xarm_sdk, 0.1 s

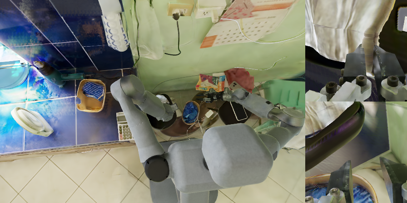R 414 -156 170, 20 83 -53, 94 -32 -14, 29. L 325 125 199, 20 -1 -98, -92 -34 -18, 9. Camera 63 222 1569, 25 -3 -97, -12 -99 0
right.set_servo_cartesian([413.6, -156.4, 170.4, -165.0, -57.0, 58.4])
right.set_gripper_position(281)
left.set_servo_cartesian([324.6, 125.4, 199.4, -169.4, -4.5, -70.9])
left.set_gripper_position(86)

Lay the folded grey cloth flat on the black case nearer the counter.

right.set_servo_cartesian([413.4, -156.4, 170.1, -165.0, -57.0, 58.5])
right.set_gripper_position(286)
left.set_servo_cartesian([291.3, 137.3, 167.7, -170.1, -4.0, -70.9])
left.set_gripper_position(0)
